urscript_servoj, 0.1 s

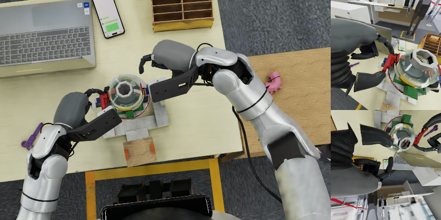R joints -45 -15 38 -83 24 42 -5, 417 -28 312, -20 70 -69, 92 37 10, 31, tips 68 92 120, 66 123 143, 46 91 76, 21 106 83, 1 113 79. L joints -5 1 -20 -106 -47 -29 19, 368 98 231, 10 -57 -82, -99 -11 -5, 38, tips 59 -110 98, 61 -161 127, 32 -104 59, 13 -114 66, -8 -116 61. Camera 140 -43 1233, 20 -2 -98, -12 -99 0
servoj([-0.7800, -0.2648, 0.6668, -1.4409, 0.4150, 0.7315, -0.0915]) # right
rq_move(175) # right
set_thumb([0.068, 0.092, 0.120]) # right
set_index([0.066, 0.123, 0.143]) # right
set_middle([0.046, 0.091, 0.076]) # right
set_ring([0.021, 0.106, 0.083]) # right
set_little([0.001, 0.113, 0.079]) # right
servoj([-0.0944, 0.0160, -0.3442, -1.8421, -0.8290, -0.5136, 0.3286]) # left
rq_move(164) # left
set_thumb([0.059, -0.110, 0.098]) # left
set_index([0.061, -0.161, 0.127]) # left
set_middle([0.032, -0.104, 0.059]) # left
set_ring([0.013, -0.114, 0.066]) # left
set_little([-0.008, -0.116, 0.061]) # left

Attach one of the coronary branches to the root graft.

rq_move(165) # right
set_thumb([0.068, 0.093, 0.119]) # right
set_index([0.066, 0.122, 0.143]) # right
servoj([-0.0977, 0.0084, -0.3496, -1.8402, -0.8343, -0.5121, 0.3351]) # left
rq_move(255) # left
